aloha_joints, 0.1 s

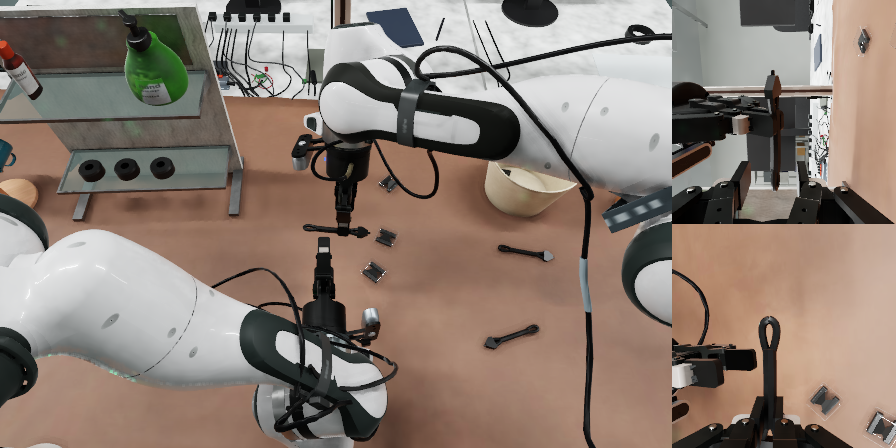R joints 30 44 20 -67 5 93 -40, 433 -8 196, -42 3 -90, 90 -7 -43, 11. L joints -51 38 -28 -122 111 81 -62, 392 28 190, 100 3 0, 0 0 -100, 43. Camera 14 2 887, 53 0 -85, 2 -100 1
[-0.883, 0.658, -0.490, -2.124, 1.934, 1.408, -1.086, 0.48, 0.515, 0.774, 0.357, -1.169, 0.091, 1.624, -0.694, 0.12]

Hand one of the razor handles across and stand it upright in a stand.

[-0.869, 0.656, -0.468, -2.111, 1.956, 1.437, -1.081, 0.47, 0.516, 0.774, 0.357, -1.169, 0.091, 1.624, -0.694, 0.00]
